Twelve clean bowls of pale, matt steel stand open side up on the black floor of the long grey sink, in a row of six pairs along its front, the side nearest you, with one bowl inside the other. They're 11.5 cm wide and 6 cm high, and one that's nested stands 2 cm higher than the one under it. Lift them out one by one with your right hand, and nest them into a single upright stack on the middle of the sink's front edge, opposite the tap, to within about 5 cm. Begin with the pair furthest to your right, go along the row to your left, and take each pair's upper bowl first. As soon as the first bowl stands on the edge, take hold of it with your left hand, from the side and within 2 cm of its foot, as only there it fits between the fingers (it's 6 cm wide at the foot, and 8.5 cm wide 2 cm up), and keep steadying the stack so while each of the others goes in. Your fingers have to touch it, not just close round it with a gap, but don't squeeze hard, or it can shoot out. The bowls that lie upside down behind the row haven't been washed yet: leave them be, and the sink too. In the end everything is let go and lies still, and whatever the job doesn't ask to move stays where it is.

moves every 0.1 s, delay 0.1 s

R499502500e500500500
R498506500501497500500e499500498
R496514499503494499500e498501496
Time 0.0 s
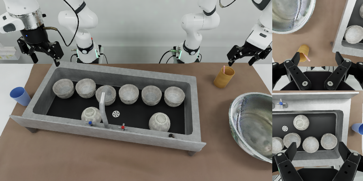C554 R415627373495599489401497517087e412585496 L619639385501600507400501498087e615587497

R492523499505489499500e497502493
R489532498506485498500e497502490
R488541498508482497500e496503488
R487547498508479495500e496504486
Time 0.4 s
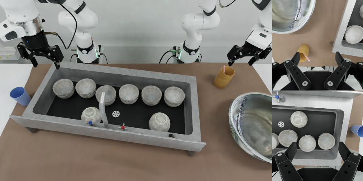C554 R413634374496600493400496506087e412585494 L619639385501600507400501498087e615587497

R488552499509476494500e497504485
R487555501509474493500e497504484
R486557504509473492500e499505484
R486559506509472492500e501505484
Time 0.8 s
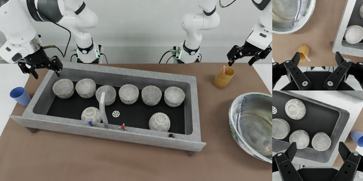C554 R408649374500600504402500482087e411587490 L619639385501600507400501498087e615587497

R486559509509472491500e503505484
R486558512508472491500e505505485
R486556513507472491500e506505486
R485553515506472490500e507505487
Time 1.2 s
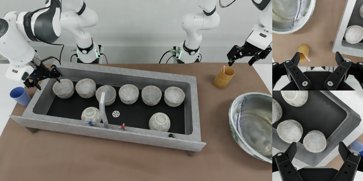C554 R402667377504599515411510455087e411588484 L619639385501600507400501498087e615587497

R485549516506474490500e507505487
R484545517505475490500e508505488
R485541516504477491500e508505489
R486536515503479491500e509505490
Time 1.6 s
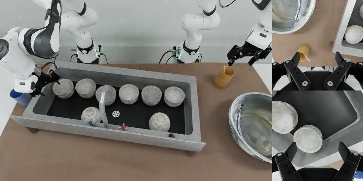C554 R397682382507597524428521434087e413590481 L619639385501600507400501498087e615587497

R488531514503481492500e509504492
R489526512502483493500e508504493
R491521510501486494500e507503494
R493517507500490495500e506503496
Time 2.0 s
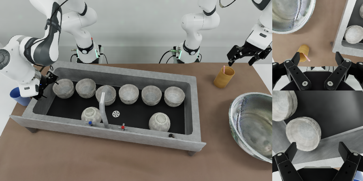C554 R392691387507595530444528422087e416591478 L619639385501600507400501498087e615587497

R496512504500493496500e505502497
R498507501499496496500e503501498
R500505499499498497500
R500504498
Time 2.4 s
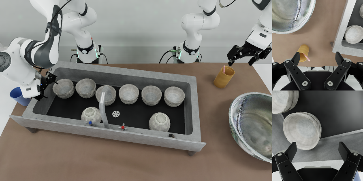C554 R391693388507595531450530419087e417591478 L619639385501600507400501498087e615587497

R501504498
R501504498
R500504499
R500503499
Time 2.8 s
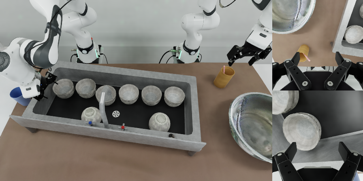C554 R391694388509595531451531419087e417592478 L619639385501600507400501498087e615587497

R500501500
hold
hold
hold
R501505502500500500460 L496502502501502498500
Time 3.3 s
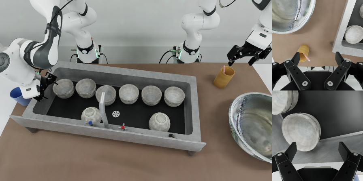C554 R391694388509595530451531418087e417592477 L619639385501600507400501498087e614587497

R502511504500500500460 L491505505501504495500
R503518507500500500460 L482511512503509490500
R504522508500500500460 L475516518504514484500
R504522508500500500472 L470518525504517481500
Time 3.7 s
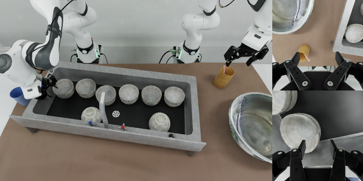C554 R391698389509595530451530418049e417592477 L616640385505599509400505502087e614587497

R503521508500500500482 L469518531504519479500
R502515506 L473516536503519479500
R502511504 L478514539502519479500
R502506502 L481513540501519480500
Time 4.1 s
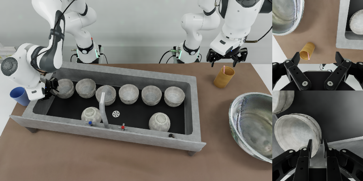C554 R392703391509595530451530418026e418592477 L605647391526596512405523522087e610586500

R502502501 L483513540500520480500
R502501500 L485513538500521480500
R502500500 L485513537499522480500
L486512535499523481500
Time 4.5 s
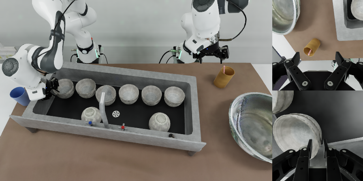C554 R392704391509595530451530418026e418592477 L597651402545589508417539541087e608585507

L486512534499524481500
R502500500500500499474 L487510533499524482500
R502499500500500499474 L486510532499525482500
R501494500500500500476 L486509530499525482500
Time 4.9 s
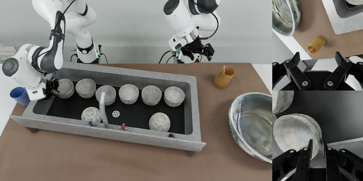C554 R392704391509595530451530418016e418592477 L590656411561579497436551557087e607585515

R501489500500500500492 L486508529499525482500
R504474503500500500494 L485507527498525483500
R507460505500500500494 L485506525498524484500
R507458506501500500494 L491502518498519488500
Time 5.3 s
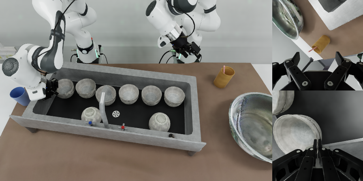C554 R393703391509595530451530418005e418592478 L583660419571569483460559570087e607586521

R512452511 L493500515498518489500
R516451516 L493499512498517489500
R520450519 L491500512498518489500
R528453522 L488501513498518489500
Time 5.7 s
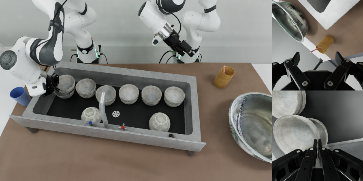C554 R398694392510595530452531418005e416589482 L578662424574561472478562575087e607586525

R533458523 L486501513498518489500
R536462524 L486500513498518489500
R526472521 L491498509498515491500
R526479522 L491498508497515491500
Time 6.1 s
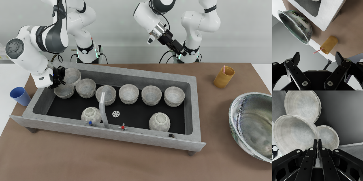C554 R409683395511595530452532418005e412587490 L572665429575554461495564577087e607586527

R528483523 L490498508497515491500
R534484525 L487499509498517490500
R527485522 L489497508498514492500
R529485522 L487498508498515492500
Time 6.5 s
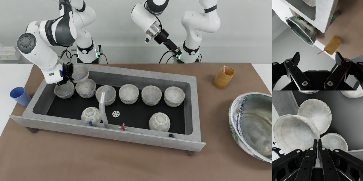C554 R420680398511595531452532418005e410586493 L568666431573548451509564577087e607586528

R530487522 L485498507497516491500
R533487523 L482500508497518490500
R537489523 L479501509497519489500
R539489522 L477503509498520488500
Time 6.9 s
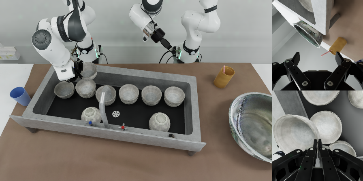C554 R432679402510594531453532418005e410585496 L563667434569542441524563574087e607587529

R537490521 L477503508498519489500
R538491520 L475504507498519489500
R540492519 L473505506498519489500
R540493517499503499494 L473506506499518489500
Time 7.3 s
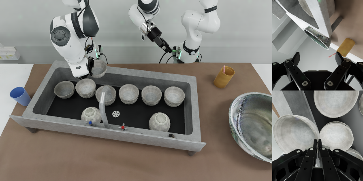C554 R444678406508595532453531418005e411585497 L556668438562534429543561567087e607587531

R541493517499503499494 L471508506499518488500
R542494517499503499494 L469509506499519488500
R539494516499503499494 L470510505499518489500
R540495516499503500494 L466511506499520488500
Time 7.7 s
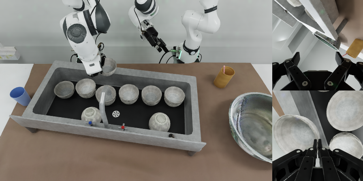C554 R458678410508595531453531417005e413585498 L548670440552527419559557557087e606587530

R541497516499503500494 L462512506499522487500
R529497512499503500494 L470509505499518490500
R522500509500503500494 L468510506499519489500
R515502506500503500494 L464510505498521488500
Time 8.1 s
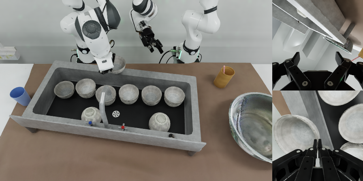C554 R470678414508595531454531417005e415585498 L538673442539522411574551545087e604587527

R509502503500504500494 L457511505497524486500
R505501501500503501494 L454514507497525485500
R502500500500503501494 L453516506498525485500
R501498500500503501494 L453517506498525485500
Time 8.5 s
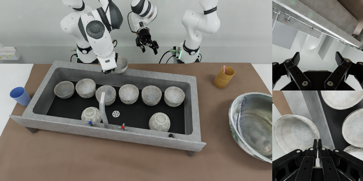C554 R472679415509595531453531417005e415585498 L526675443521515403587542525087e601587524

R501498500500503501494 L453517504498525485500
R501498500500503501494 L454516503497525485500
R501498500 L454516502497525486500
R501498500 L455516500497525486500
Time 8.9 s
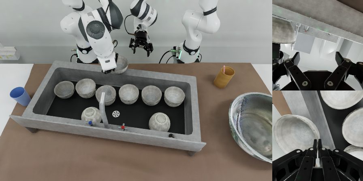C554 R473679415509595531452531418005e415585498 L512679444498511401596529501087e598587519

R501498499 L457516496497525486500
R500498499 L461516493497523486500
R500498499 L472513493498517489500
R500498499 L477512493498514491500
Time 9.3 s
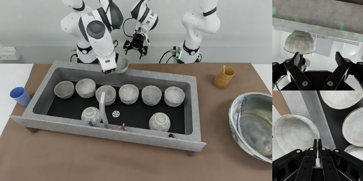C554 R473679415509595531451531418005e415585498 L500683444475509404596517476087e596587514

R500498499 L478509494498513492500
R500498499 L479508495498512492500
L482508495498511493500
L486507495499509494500
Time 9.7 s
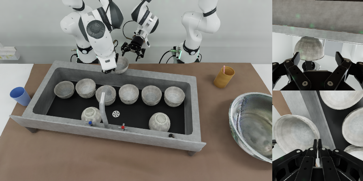C554 R473679415509595530451531418005e415585498 L494685442463510407593510464087e594587511

L487506495499508495500
L488506495499507495500
L488505495499507495500
L487506495499507495500
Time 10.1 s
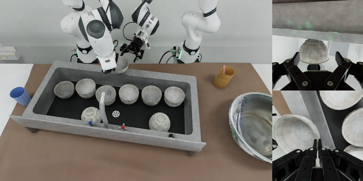C554 R473679415509595530451530418005e415585498 L491686442457510410590506458087e594588509

L488505495499506496500
L491504495499504497500
L493504496500503498500
L493503497
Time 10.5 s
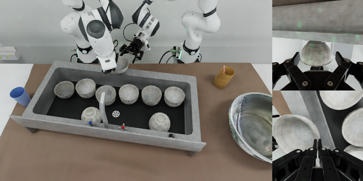C554 R473679415509595530451530418005e415585498 L489687441454510412589503454087e594588508

L493502497
L494501497
L495502497
L496502498
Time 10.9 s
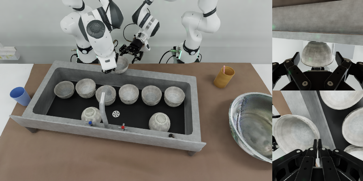C554 R473679415509595530451531418005e415585498 L488687441453510413588502453087e594588508

L498501499
hold
hold
hold
